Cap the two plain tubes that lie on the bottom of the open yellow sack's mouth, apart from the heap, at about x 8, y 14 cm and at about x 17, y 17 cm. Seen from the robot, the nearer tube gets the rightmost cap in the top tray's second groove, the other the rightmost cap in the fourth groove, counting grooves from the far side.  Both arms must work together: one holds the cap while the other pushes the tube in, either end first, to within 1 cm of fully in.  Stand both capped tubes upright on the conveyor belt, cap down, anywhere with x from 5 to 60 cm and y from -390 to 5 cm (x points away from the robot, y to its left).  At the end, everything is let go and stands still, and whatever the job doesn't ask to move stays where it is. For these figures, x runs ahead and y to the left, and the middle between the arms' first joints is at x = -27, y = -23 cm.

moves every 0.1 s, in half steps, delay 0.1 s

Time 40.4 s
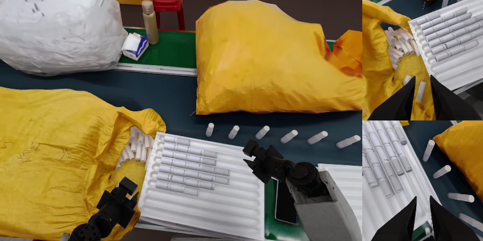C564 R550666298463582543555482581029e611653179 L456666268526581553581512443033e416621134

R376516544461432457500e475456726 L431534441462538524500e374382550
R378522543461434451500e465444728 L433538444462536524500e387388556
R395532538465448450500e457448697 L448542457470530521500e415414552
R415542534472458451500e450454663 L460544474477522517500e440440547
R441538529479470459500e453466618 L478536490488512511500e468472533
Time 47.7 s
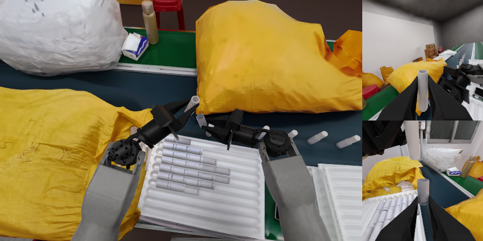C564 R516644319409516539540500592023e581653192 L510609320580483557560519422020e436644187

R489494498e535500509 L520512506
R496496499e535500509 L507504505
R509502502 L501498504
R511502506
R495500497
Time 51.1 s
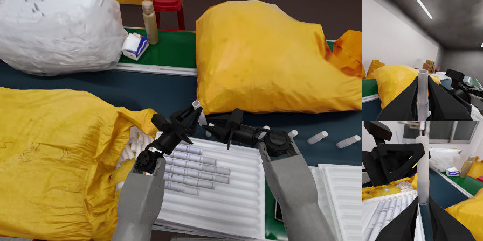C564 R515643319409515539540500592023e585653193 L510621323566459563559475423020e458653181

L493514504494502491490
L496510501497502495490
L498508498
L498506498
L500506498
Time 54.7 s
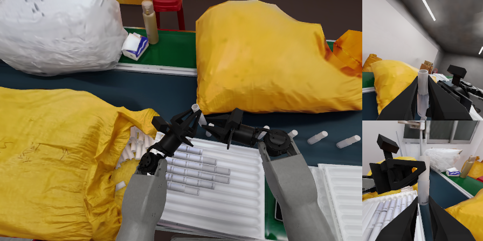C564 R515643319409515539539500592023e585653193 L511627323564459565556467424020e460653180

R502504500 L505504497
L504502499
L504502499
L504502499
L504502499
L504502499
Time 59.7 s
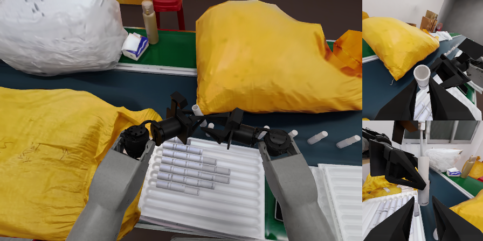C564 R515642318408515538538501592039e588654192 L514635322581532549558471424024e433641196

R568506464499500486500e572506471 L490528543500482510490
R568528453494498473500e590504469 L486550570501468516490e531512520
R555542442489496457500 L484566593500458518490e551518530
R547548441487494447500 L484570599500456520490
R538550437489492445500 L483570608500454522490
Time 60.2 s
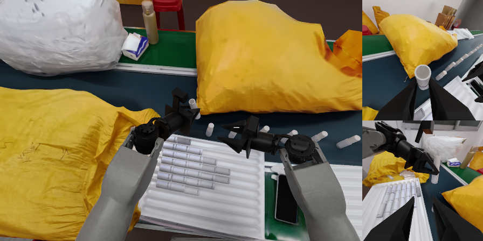C564 R529647307415540534536498593039e604653189 L508648339558543569581482444024e441643201

R541548441489492445500 L489570604500456520490
R548544447491494445500 L492576602499462516490
R546542448491492445500 L490580600501466514490
R546542448489492447500 L487584595500472512490
R547542450489494447500 L487584588500476510490
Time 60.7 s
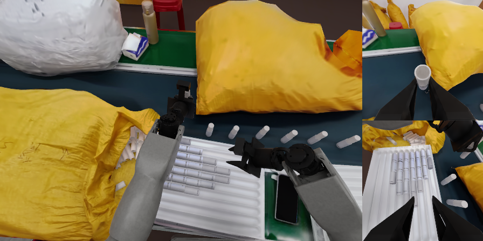C564 R538660291441578521527494596039e624648192 L503669363524550583596497474024e459646212

R540528465494496458500 L496572558499486506490
R530516479496496470500e522486520 L501560533500492502490
R520506496501500485500e492504500 L504540511
L498536502
R492500491 L500522500
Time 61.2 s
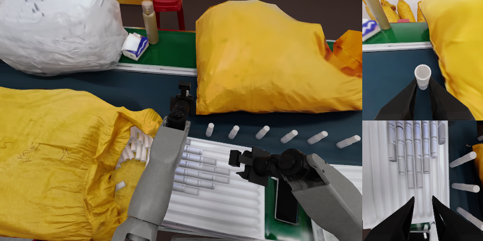C564 R544665287459590518523491597039e632644196 L502682371517550585598499481024e468645219

R497502495e472516485 L500514500
Re472514485 L500512500
R493502495 L500510498
R494502493 L500510498
R507498505 L502508498
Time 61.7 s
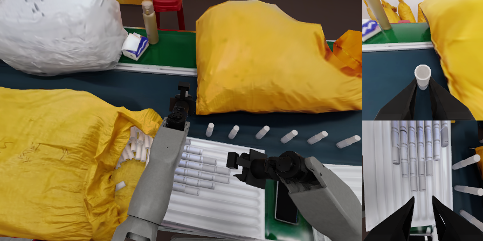C564 R542665285458589516523493597039e629646194 L502682372517549586598500481024e468645220

R507498507 L502508498
L500508498
L500508498
L502508498
L500508498
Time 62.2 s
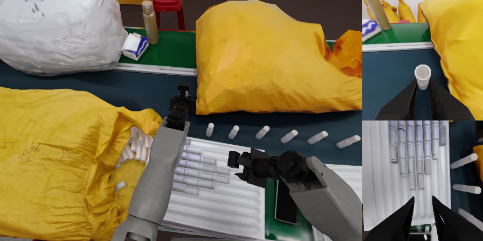C564 R543665286459590518523491597039e629646195 L502682372517548586598500481024e468645220

L501508496
L501506496
L499506496
R498512500496498491490 L500504498498500500524
R496522501494496483490 L499506496498500500524
R489534506494494473494e470502541 L500504498498500500521
R489540515495496464500e438512535 L501490504
R478542511495500476500 L499478504
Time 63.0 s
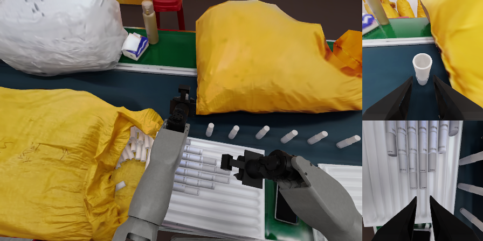C564 R545672287478596514520491598028e626646199 L502686370516551584598500481045e468645218

R467538497496498491500 L498476498
R490522502 L495468476
R507516507e476512482 L487468458
R505506503e469514478 L478462431500506500500
R495504497 L471458418500510502500
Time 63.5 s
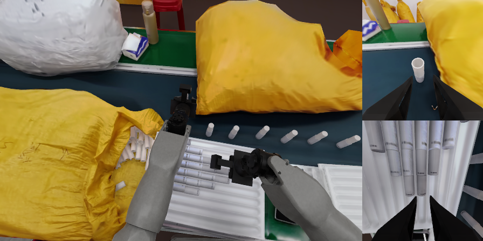C564 R542676289482597514519490598028e618648200 L503678363519550585598499479045e462647211

R485504487 L463448401500516502500
R495502497 L461444392500520500500
Re474510485 L460442386500524500500
Re467512480 L460444386500524502500
R493502497 L455452389497522507500
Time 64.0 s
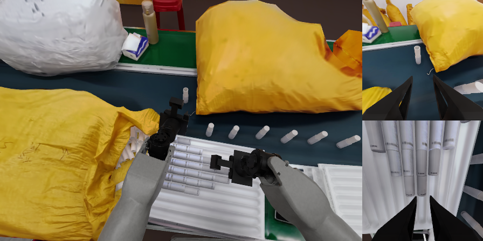C564 R541677288482597513519491598028e614650197 L496664338534550580592499462045e442645193

R494502491 L451458390496522511500
R505500503 L432486396486524521500
R507498505e468510482 L416508399478524531500
R505498503e463512479 L398520400472524541500e363398471
R493502495 L389516396470524545500e354376477
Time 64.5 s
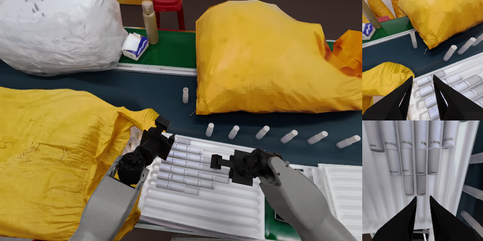C564 R542677288482598513519491598028e611651195 L482662316538563567584506446045e419633180

R490502490 L381520386467528548500e347352482
R507500503 L370526374464530552500e344326487
R507498507e468508484 L359528361461534557500e343300493
R505500503e463510481 L348532347456536562500e345276501
R491502494 L336534336450540567500e353254510
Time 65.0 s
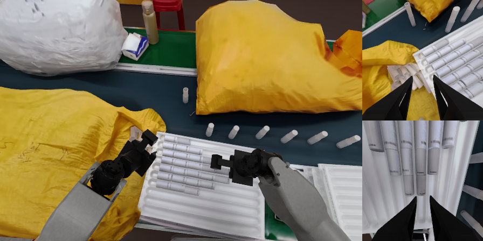C564 R542677288482598513519491598028e607652193 L467666301530580552574515434045e399614178

R492502491 L323536324447542572500e363238518
R507500505 L322544330447542572500e382254524
R509498506e471506486 L323552334449540572500e403278526
R505498503e466506484 L346556364458534562500e429328523
R491500496 L370554396465526550500e453378518
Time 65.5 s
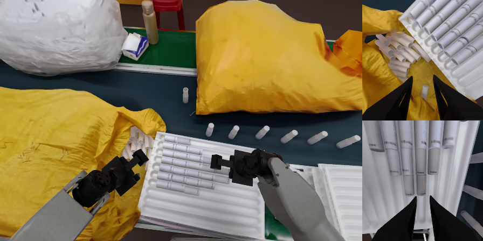C564 R542677288482598513519491598028e603653191 L451673283515593532558518421045e386593178

R491502494 L402536428477518535500e470416514
R505500503 L443510473491508518500e485454507
R507500505 L479492506501502506500
R504500501 L501496506
L503496504
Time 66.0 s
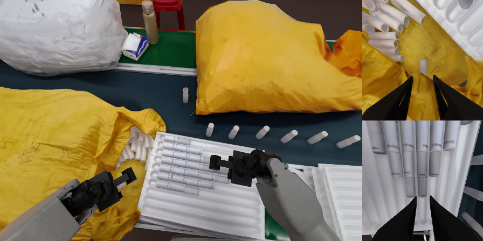C564 R540677287481598512518492598028e601654190 L438678273502598521549517415045e381581180

L505496503
L503496504
hold
hold
hold
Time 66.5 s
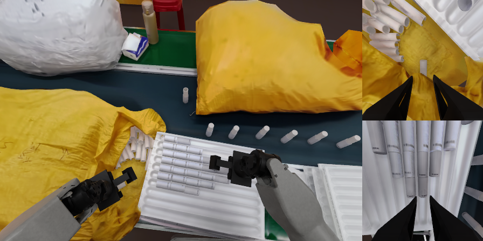C564 R540677286481598511518492598028e600654189 L438678274502598521549518415045e381581180

hold
hold
R496506503 L500510500500500498487
R493514506 L500520502501500496487
R491516506 L501534504501500494492
R491514504e474502493 L499544504
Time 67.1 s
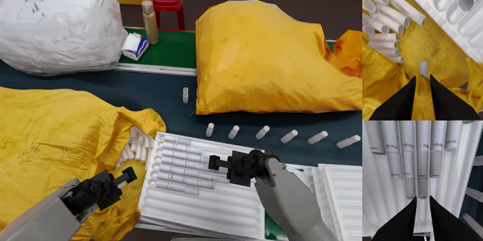C564 R539679287481598511518492598028e599654189 L438680275504597522549517415031e382583180

R494510501e473504489 L501544504
R494512499 L504536509
R495514497 L504524511
R500514500 L502516510
R500512498 L501514506e502504508
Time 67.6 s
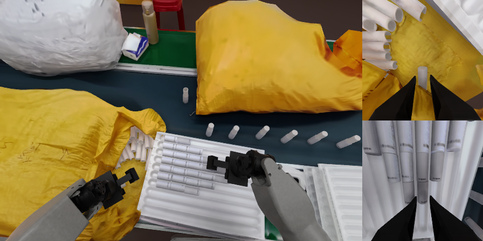C564 R539682287481598511518492598028e595654187 L438689276505598521549516415031e384590180

R500512498e481502488 L501514504e502502508
R498510498e479502488 L499508506
R495510497 L498502509
R495506497 L499504504
R498506498
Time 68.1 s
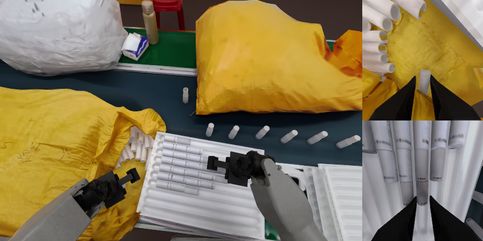C564 R539683287481598512518492598028e593655186 L439691276505598521549516415031e385591181

R498506498
R497506496
R497506496
R498506498
R498504498
R498504498
R499504496498498500471 L500500500500502498469
R497504495498498500471 L500500500500502498469
R500504498500500500478 L500500500500500500481
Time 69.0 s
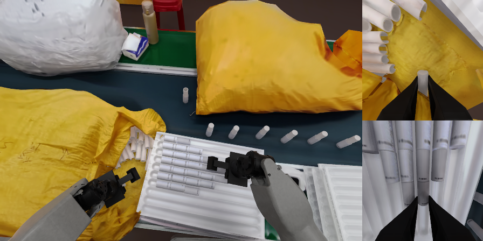C564 R539683287481598511518493598023e593655186 L439691276506598521549516414019e385591181

R500504498500500500478 L500500500500500500482
R500504498500500500478 L500500500500500500482
R500504498 L498498500500500500482
R502504498 L500500500
R502504498
R502504498
R500504498
R502498498 L505498503
R502492498 L512498508
R502470498502500508490 L524496519502500498490
R502448502503502516490 L537494529
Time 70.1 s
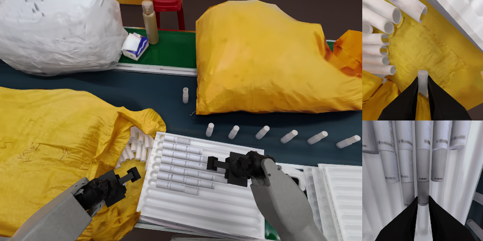C564 R538682287479597511518493598023e592655185 L441691278507597522549516414019e386593182

R495434515508504529490 L546492535503500493490
R486434529512506540490 L550488543505502493490
R466442542514506548490 L547472548506502491490
R452450545512506551490 L543458550508502488490
R447450552511506553490e465498507 L538428545509502484490
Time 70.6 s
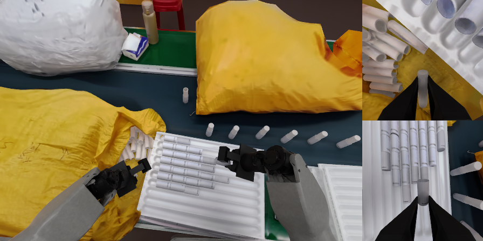C564 R534668294448583521525492596023e586655183 L451687287513596525548516414019e389599185

R450450553511506553490e476496513 L535406542512502479490
R464456554512506551490 L546394535517504474490
R470454565514510550490 L551398530519504474490e485470497
R450448557513506553490e461494520 L568412523522504467490e491484494
R441446553513504553490e479494525 L575414527525506462490
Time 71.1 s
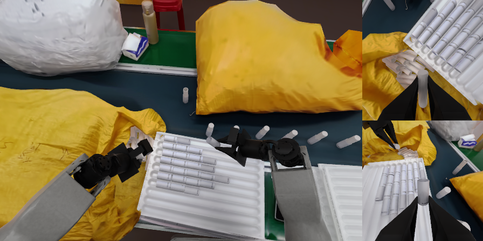C564 R522658307418547532534497594023e575654185 L464663297535585539551518416019e388597186

R463452557514506546490 L577414537528506459490
R476456560511508545490 L583420534528506456490
R471464539507504533490e497496525 L587420535529506453490
R470470522506500521490e529502521 L586420533527506454490
R498486511505500505490 L585418538530504455490
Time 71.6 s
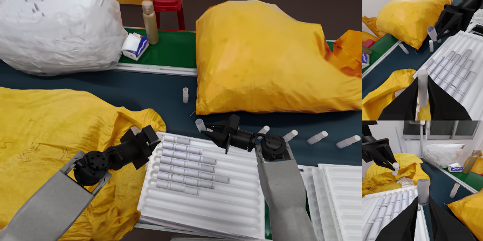C564 R511648316408514536537502593023e571652189 L483641307564554555553521418019e393604185

R521498514 L584414542529504453490e565592507
R507496505e547504509 L583410544531504453490e577596515
R500494502e553506512 L583408544531504453490
R508500500 L559436529522504467490
R518498511 L555446528519504472490
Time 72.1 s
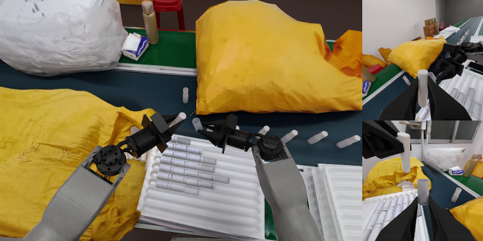C564 R515649318409515538539501592023e579653190 L501621316578513561558520421019e406622188

R498492502 L557448531519504472490
R489494496e540502508 L557468527516502476490
R496498499e547502509 L554492515509502484490
R511506502 L534512507503500495490
R513502505 L516516507
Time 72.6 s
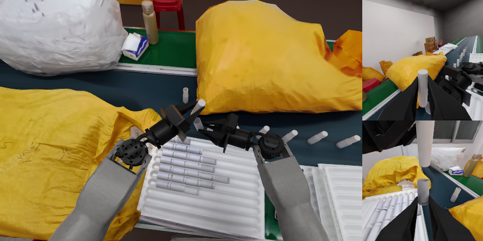C564 R515649319409515538539500592023e583654191 L513617321580496560560519422019e417632193

R495498497 L507504503
R489498494e517500503 L501498504
R496498499e515500503
R504502501
R505500503
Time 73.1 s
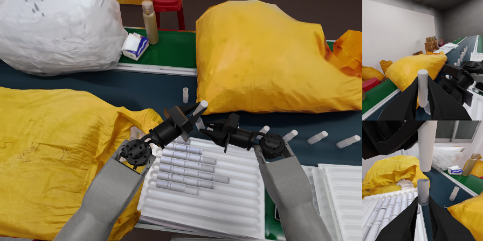C564 R514649318409515538539500592023e585654192 L514618321580496560560519422019e419633193

hold
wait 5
L503522495
L505544493
L505538493
L511536492
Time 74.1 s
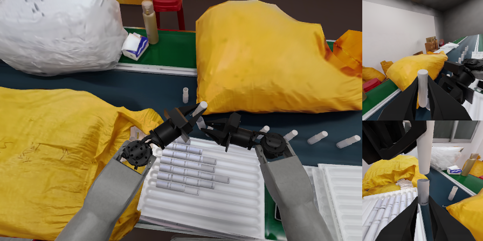C564 R515649319409515538539500592023e586654192 L514623321580496560560520422019e420634192

L513526491
L509518494493500487490
L505516495487502476490
L499514496483502467490
L493514497483502465490
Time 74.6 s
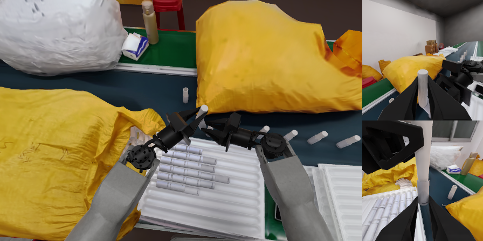C564 R515649319409516539540501592023e586654192 L514624321578487561562508422019e424637190

L493512497485500466490
L497514496486502472490
L501514496487502476490
L503514495490504480490e532520485
L499516494490502482490
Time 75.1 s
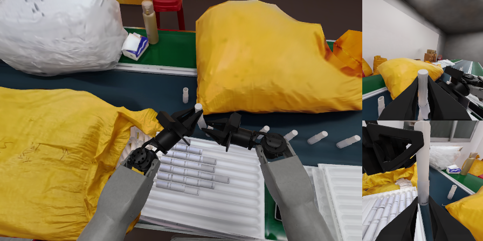C564 R515649319409515539540500592023e586654192 L511624323573475563562486423019e430641187

L497518496490502482490
L497520496491504484490
L499516496494504489490
L498514498494502491490
L492512502494500489490
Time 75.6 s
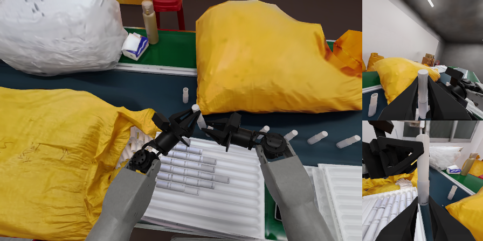C564 R515649319409515539539500592023e586654192 L510627323571470564558474423019e435644186

L492514502496500489490
L496510499497500495490
L498508498
hold
hold
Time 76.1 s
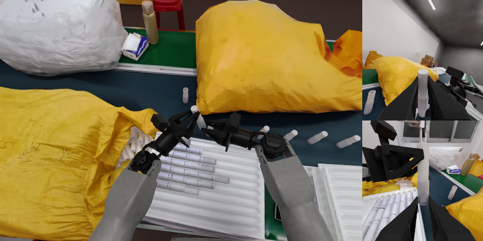C564 R515649319409515539539500592023e586654192 L510629323570469564557470423019e437645185

L502510500
L504518499
L504526499498500498490
L506530499
R500496500 L506526499
R500492500 L507526496
R500492498 L507524496
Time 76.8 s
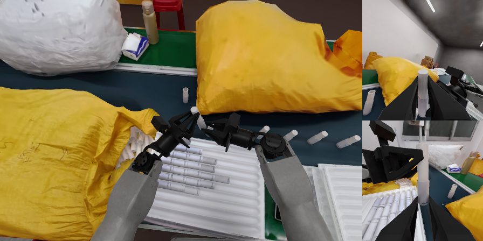C564 R515650319410517539540501592023e586654192 L510630323569466564557470423019e438645185

R500492498 L505522497495502503490
R498492498 L505522497495502503490
R498492498 L505522497495502503490
R498494498 L505522497494500501490
R498494498 L505524497492500502490
R498496500 L505524497493500504490
L505524497495500503490
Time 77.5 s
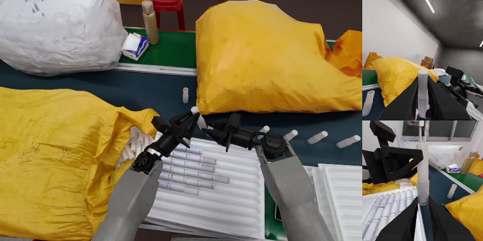C564 R516650319410516540540501592023e586654192 L510630323569466564556470423019e438645185

L505526497495502503490
L505526497495502503490
L507524496494502509490
L512524498493502514490
L512524498492502512490
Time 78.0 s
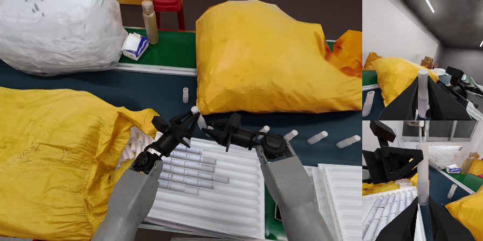C564 R516649319409515539540501592023e586654192 L511631323570468564557472423019e438645185

L506520499491502504490
R502512500 L496512503493502493490
R502512500 L493514504489502488490
R502510500 L493514504492500489490
R504508499 L498512500494498493490
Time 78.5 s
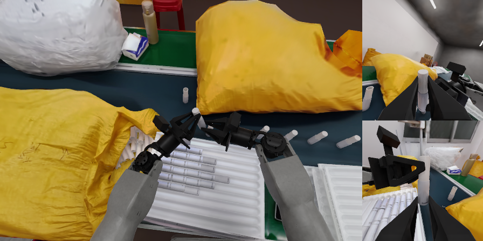C564 R515648319409515539539500592023e586654192 L510633324570469564555466424019e437645185

R502506500 L501510496500498502490
R502504500 L503506495504498507490
R502502502 L504506497503500505490
R502504502 L504506497
L502506498
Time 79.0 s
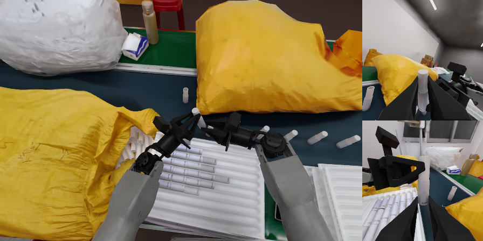C564 R515648319409515539539500592023e586654192 L510633323570468564556468424019e438645185

L502506498
L502506498
L502504498
L502504498
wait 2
L502502500498500502518
L502502500498500500518
L502500500500500500517
L498496500
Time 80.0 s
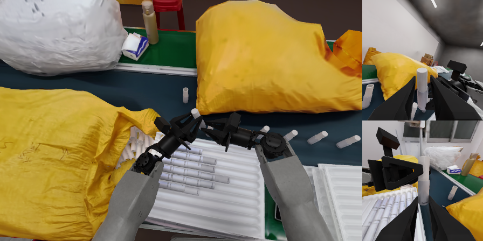C564 R515649319409515539539500592023e586654192 L511634323571470564556468424035e437645185

L496496501
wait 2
L500500500498500502500
L500502500495502507500
L504508499486508521500
L506512499478512533500
L504508499477514539500
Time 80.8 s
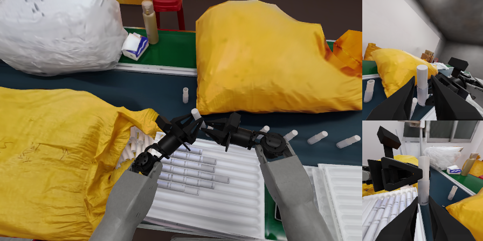C564 R515649319409515539539500592023e586654192 L513638322576486563556466424035e433642187

L500504502477516539500
L502506502477516539500
L502508500477516539500
L502504502481514535500
L501502504484510530500
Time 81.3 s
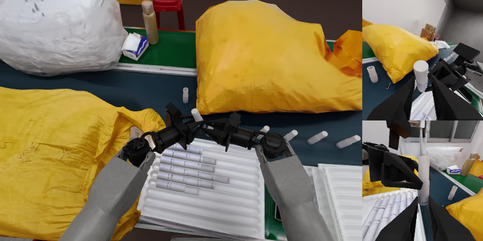C564 R515649319409515539539500592023e586654192 L514642321583524551556468424035e421634195

L499496506493504516500
L500492502499502506500
hold
hold
hold
